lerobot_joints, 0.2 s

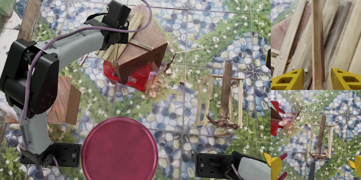R joints -12 78 97 -84 -6 -12, 274 -351 676, 45 1 -90, 3 -100 0, 94. L joints -27 125 87 -21 -15 -21, 482 110 406, 56 0 -83, -3 -100 -2, 33. Camera 66 -5 1090, 26 4 -97, 7 -100 -2
{"right_j1.pos": -12.1, "right_j2.pos": 77.6, "right_j3.pos": 97.4, "right_j4.pos": -84.0, "right_j5.pos": -6.0, "right_j6.pos": -12.3, "right_grip.pos": 100, "left_j1.pos": -27.3, "left_j2.pos": 124.8, "left_j3.pos": 87.0, "left_j4.pos": -21.3, "left_j5.pos": -15.0, "left_j6.pos": -21.0, "left_grip.pos": 35}

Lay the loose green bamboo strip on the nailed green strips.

{"right_j1.pos": -12.1, "right_j2.pos": 77.6, "right_j3.pos": 97.4, "right_j4.pos": -84.0, "right_j5.pos": -6.0, "right_j6.pos": -12.3, "right_grip.pos": 100, "left_j1.pos": -27.7, "left_j2.pos": 123.6, "left_j3.pos": 89.1, "left_j4.pos": -23.3, "left_j5.pos": -15.3, "left_j6.pos": -21.1, "left_grip.pos": 36}
